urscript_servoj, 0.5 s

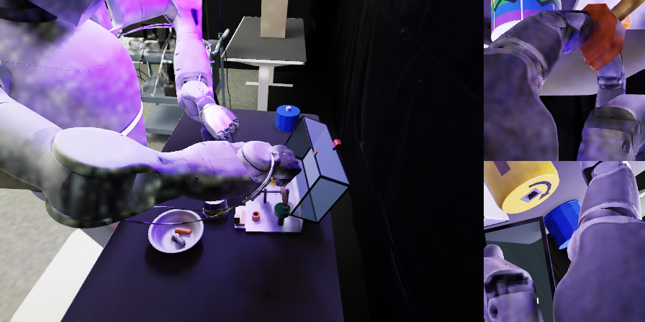R joints 82 -17 -15 62 -75 -1 2, 519 85 106, -15 51 -85, -96 -28 0, 80, tips -60 -47 196, -59 -145 201, -27 -77 97, -7 -80 92, 12 -87 82. L joints 106 -50 -55 115 -117 -31 -30, 380 97 107, 26 -30 -92, 85 -37 37, 7, tips -43 83 185, -41 104 190, -27 81 97, -7 82 90, 12 88 79. Camera 516 -567 653, -10 77 -63, 99 13 0
servoj([1.4381, -0.2955, -0.2557, 1.0872, -1.3013, -0.0235, 0.0359]) # right
rq_move(38) # right
set_thumb([-0.060, -0.047, 0.196]) # right
set_index([-0.059, -0.145, 0.201]) # right
set_middle([-0.027, -0.077, 0.097]) # right
set_ring([-0.007, -0.080, 0.092]) # right
set_little([0.012, -0.087, 0.082]) # right
servoj([1.8443, -0.8785, -0.9603, 2.0099, -2.0388, -0.5470, -0.5260]) # left
rq_move(236) # left
set_thumb([-0.043, 0.083, 0.185]) # left
set_index([-0.041, 0.104, 0.190]) # left
set_middle([-0.027, 0.081, 0.097]) # left
set_ring([-0.007, 0.082, 0.090]) # left
set_little([0.012, 0.088, 0.079]) # left

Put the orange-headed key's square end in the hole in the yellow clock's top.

rq_move(32) # right
set_thumb([-0.060, -0.048, 0.196]) # right
set_index([-0.059, -0.144, 0.201]) # right
servoj([1.6255, -0.9852, -0.6753, 1.8394, -1.4495, -0.7669, -0.2614]) # left
rq_move(255) # left
